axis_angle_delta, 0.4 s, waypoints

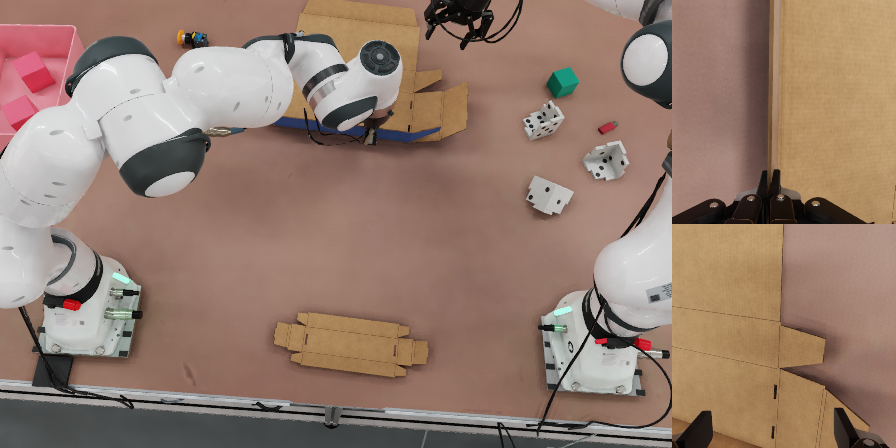R 618 -203 145, -23 30 -93, 1 -95 -31, 89. L 415 -46 70, 23 -1 -97, 97 -4 23, 4. Camera -302 3 1166, 39 1 -92, 7 -100 2

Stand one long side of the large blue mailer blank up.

right position: 0.0 0.0 0.1; rotation: -0.70 0.67 -0.26 0.4; gripper: 8.9
left position: -0.1 -0.8 -0.8; rotation: -0.04 0.57 0.82 2.0; gripper: 0.0
